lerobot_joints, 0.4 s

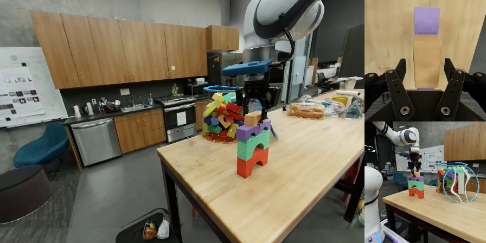R joints -4 -26 7 -137 3 113 91, 416 30 214, -1 1 -100, -100 0 1, 64. Camera 149 499 364, 81 -51 -29, -55 -83 -9
{"j1.pos": -4.1, "j2.pos": -26.0, "j3.pos": 6.6, "j4.pos": -137.2, "j5.pos": 3.2, "j6.pos": 112.6, "j7.pos": 90.6, "grip.pos": 72}

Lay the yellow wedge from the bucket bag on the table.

{"j1.pos": -5.3, "j2.pos": -19.9, "j3.pos": -0.1, "j4.pos": -121.1, "j5.pos": 4.9, "j6.pos": 103.6, "j7.pos": 83.5, "grip.pos": 75}
